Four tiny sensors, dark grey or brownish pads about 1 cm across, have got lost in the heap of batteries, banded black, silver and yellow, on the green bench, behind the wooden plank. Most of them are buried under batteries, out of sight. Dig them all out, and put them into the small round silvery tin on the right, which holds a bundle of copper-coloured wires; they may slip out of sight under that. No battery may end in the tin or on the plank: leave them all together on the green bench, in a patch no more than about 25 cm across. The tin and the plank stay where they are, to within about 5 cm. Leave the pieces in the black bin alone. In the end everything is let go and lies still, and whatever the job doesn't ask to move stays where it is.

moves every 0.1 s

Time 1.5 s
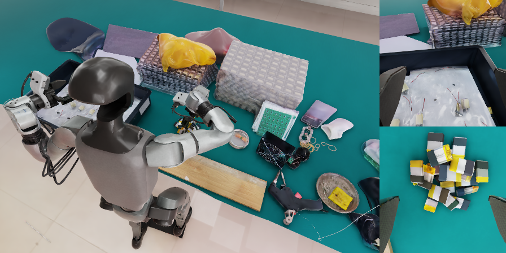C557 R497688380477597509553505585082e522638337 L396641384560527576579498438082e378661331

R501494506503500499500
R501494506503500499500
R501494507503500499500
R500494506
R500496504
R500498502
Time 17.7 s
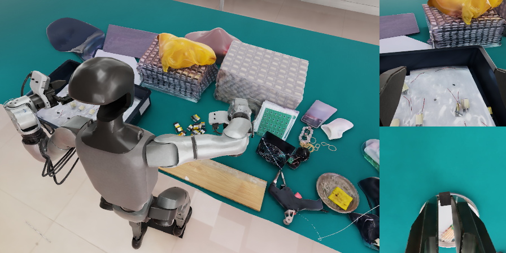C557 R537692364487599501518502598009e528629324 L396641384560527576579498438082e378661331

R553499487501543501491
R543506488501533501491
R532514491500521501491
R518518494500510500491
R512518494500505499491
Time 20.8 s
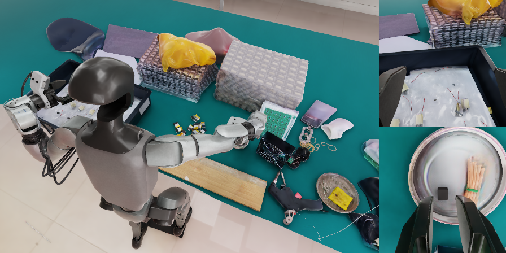C557 R552702361487599506552501585019e524640331 L396641384560527576579498438082e378661331

R499486500e510483484
R490480505501500500494e514474476
R478481509502500502494
R455492517501499505500
R446496523502500504500
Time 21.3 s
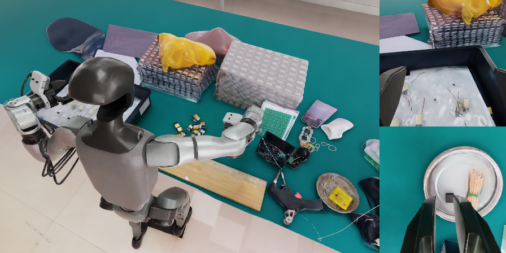C557 R545696362486599505553503585014e528632324 L396641384560527576579498438082e378661331

R439497527503500503500
R437496529504500502500
R438495529505500502500
R437495530505500502500
R438493531505500502500
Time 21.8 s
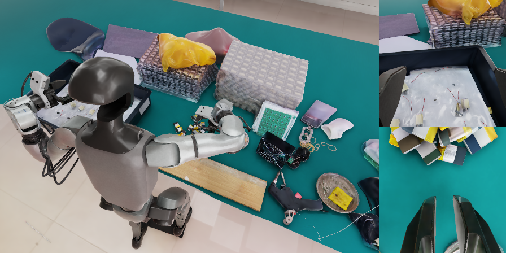C557 R517697371481598505553505585014e527632328 L396641384560527576579498438082e378661331

R439492532506501502500
R444493530506501502500e485521527
R447494529506501502500e481523527
R467499527508502500500
R483505522508503499500
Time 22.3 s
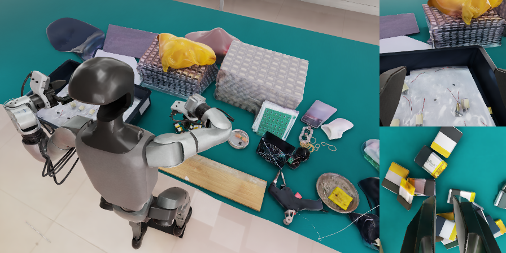C557 R494700378477597505552507585014e521640339 L396641384560527576579498438082e378661331

R494509518507502499500
R498510516506501500500
R507503513506500500500
R513498510506500500500
R523493508506500500500
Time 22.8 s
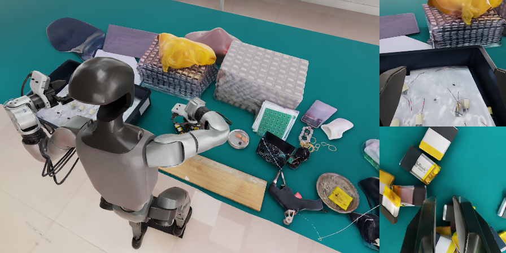C557 R496705379477597507553506585014e520643339 L396641384560527576579498438082e378661331

R531493507506500500500
R536493509506500499500
R535493513506499499500
R529493514505499499500
R525493513505499499500
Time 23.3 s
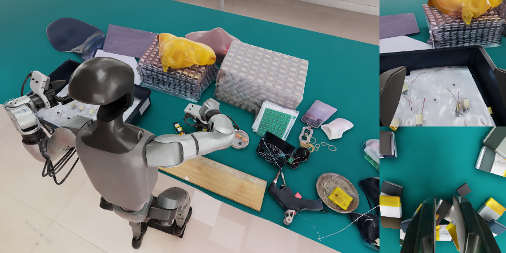C557 R508705379477597508553506585014e523640335 L396641384560527576579498438082e378661331

R517486511504500499500
R509478511505499499500
R497473507505500499500
R484472504505499500500
R466478499505499501500
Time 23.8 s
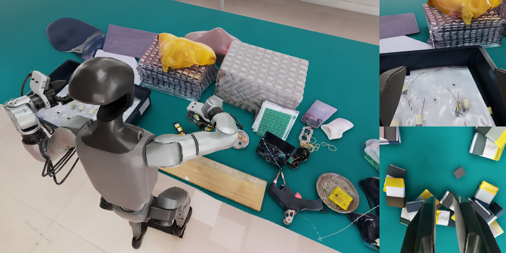C557 R509699378478597508553505584014e524638333 L396641384560527576579498438082e378661331

R455485494505499500500
R460496495505500500500
R472505499505500500500e494519501
R487509506505501500500e494519500
R497509513507500499500
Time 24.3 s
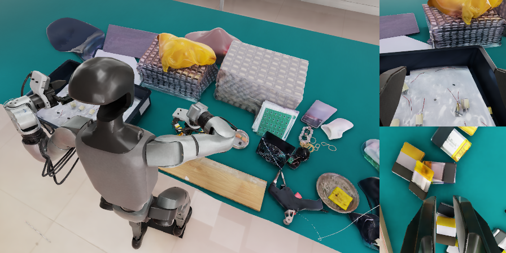C557 R496703371477597505553508585014e523642332 L396641384560527576579498438082e378661331

R507501513508501499500
R511496509507500499500
R518492502507500499500
R524491498507500499500
R522492498506500500500
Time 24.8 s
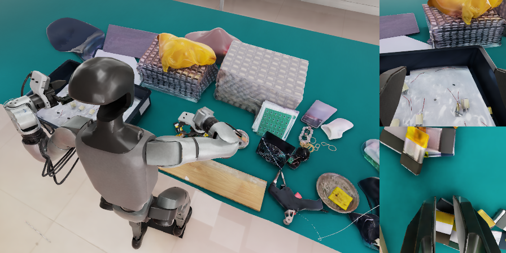C557 R503705367478597507554506584014e525641328 L396641384560527576579498438082e378661331

R517492501506499500500
R508485508506499500500
R505479510506499499500
R499465517506500499540
R495453523506500500540
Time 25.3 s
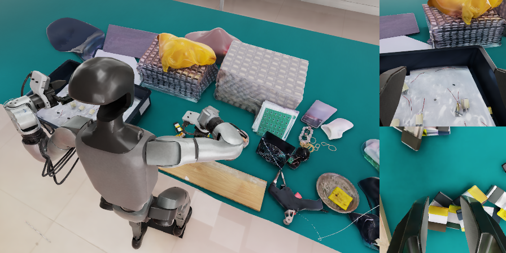C557 R506699368478597508553505585037e527637325 L396641384560527576579498438082e378661331

R492448530505500500540
R491449533504500500533
R493461528504501500520
R497473520503501500508
R500484513503501500500
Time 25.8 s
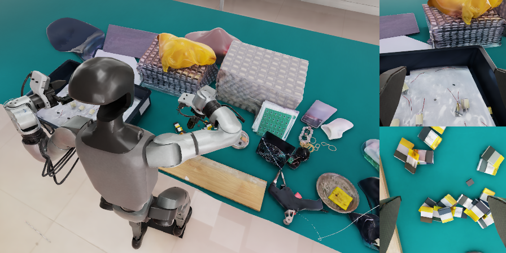C557 R502684375477597508552506585079e526631332 L396641384560527576579498438082e378661331

R500488512505500500500
R501491511505500499500
R500491511506500499500
R501491511506500499500
R501491511506500499500
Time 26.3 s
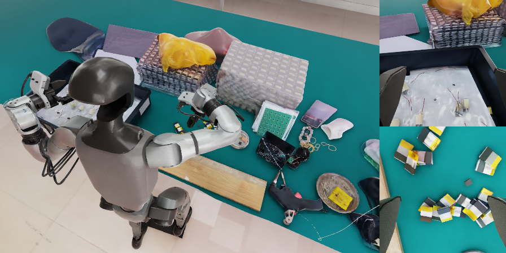C557 R502683376477597508553505585079e525631333 L396641384560527576579498438082e378661331

R501493510505500499500
R500496506503500500500
R500497503
R500499501
R500500500
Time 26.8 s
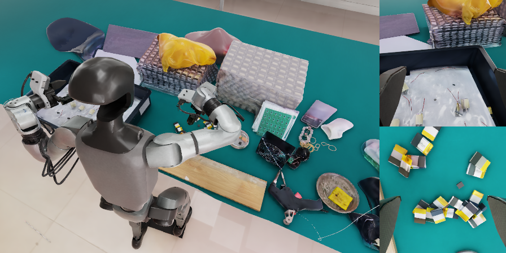C557 R502681378477597512553502585079e525631333 L396641384560527576579498438082e378661331

hold
R503505502500495500460
R505511505500490500460
R511524509500479499460
R515533512500471500473
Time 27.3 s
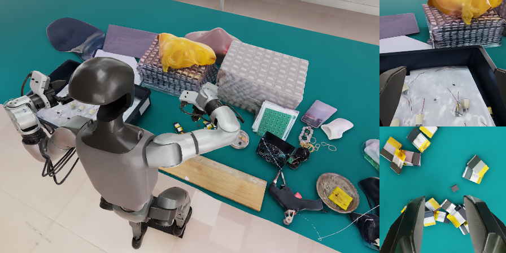C557 R504686381475596509538502592029e525633334 L396641384560527576579498438082e378661331

R517536512500470499485
R515535510500473499495
R512528505499485499500
R507523501499493499500
R504513498
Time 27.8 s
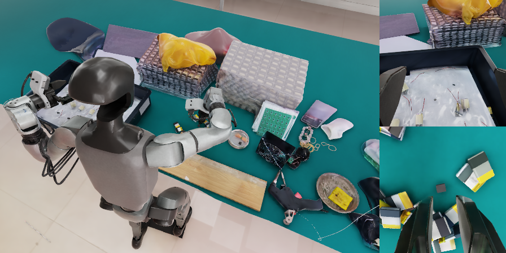C557 R509699384474597502512502599019e521639339 L396641384560527576579498438082e378661331

R502506498
hold
hold
hold
hold
hold
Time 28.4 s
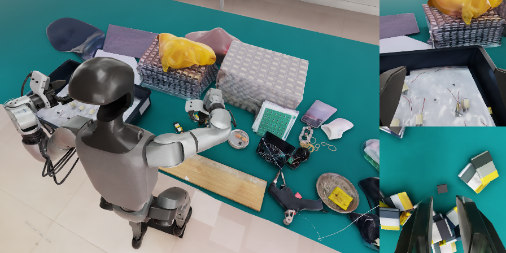C557 R509699384475597501511502599019e520640339 L396641384560527576579498438082e378661331

hold
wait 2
R499501500
R498503500
R498504500
R498503500
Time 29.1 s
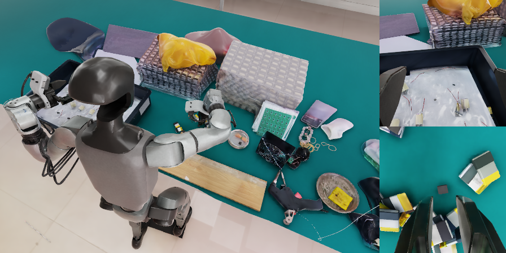C557 R509700384475597501511502599019e520640339 L396641384560527576579498438082e378661331

R498504500
R498504500
R498505499
R498505499
R497505499
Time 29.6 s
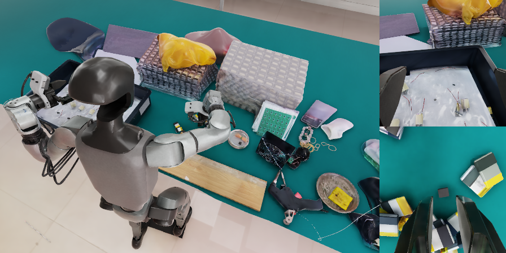C557 R509702384474597501512502599019e520641339 L396641384560527576579498438082e378661331

R498505500
R499505500
R499506500
R500506499
R500504499
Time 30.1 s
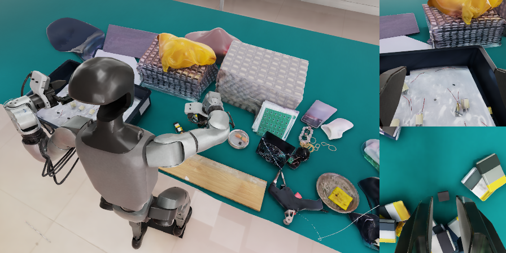C557 R508703384474597502512502599019e519642340 L396641384560527576579498438082e378661331

R499504500
R499505500
R499505500
R500504499
R500505499
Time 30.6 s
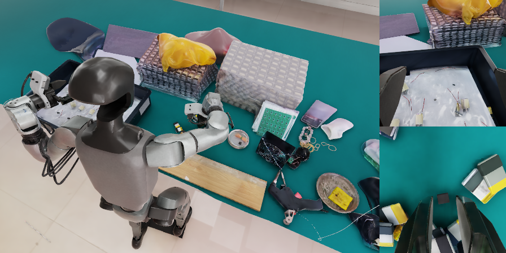C557 R508705384474597502512502599019e519642340 L396641384560527576579498438082e378661331

R499504499
R499502499
R499501500
hold
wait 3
R500501499500500500480
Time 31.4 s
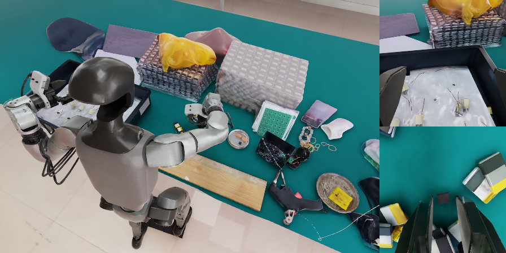C557 R509705384474597502512501599015e519643340 L396641384560527576579498438082e378661331

R499501499500500500480
R499501499499500500491
R500501499499500500490
R500494499500500500490
R499486499
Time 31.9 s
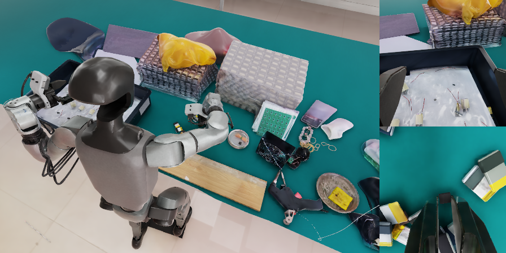C557 R509705384475597501512502599010e519642340 L396641384560527576579498438082e378661331

R499473499
R500463501
R511466495501505501490
R522474488500509500490
R537484480500514499490
